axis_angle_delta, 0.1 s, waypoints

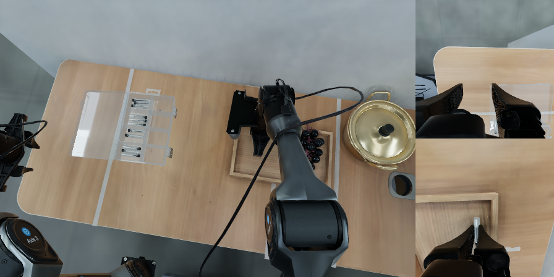R 406 -83 23, 0 0 -100, 100 -4 0, 8. L 224 446 107, 3 3 -100, 100 6 3, 49. Camera 165 8 750, 27 5 -96, 18 -98 0

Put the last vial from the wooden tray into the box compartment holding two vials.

right position: 0.3 0.0 4.4; rotation: 0.01 -0.35 -0.94 0.9; gripper: 0.1
left position: 0.0 0.0 0.0; rotation: -0.30 -0.89 0.34 0.4; gripper: 5.0
